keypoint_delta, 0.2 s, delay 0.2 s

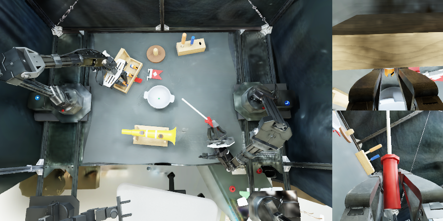R 215 929 141, -42 -23 88, 44 -90 -3, 22. L -206 1010 362, 23 97 -12, 45 1 89, 14. Camera 1058, 1 98 21, 100 -1 0

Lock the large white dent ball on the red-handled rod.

R516490490485469482460506479 L524476478535484486548487512
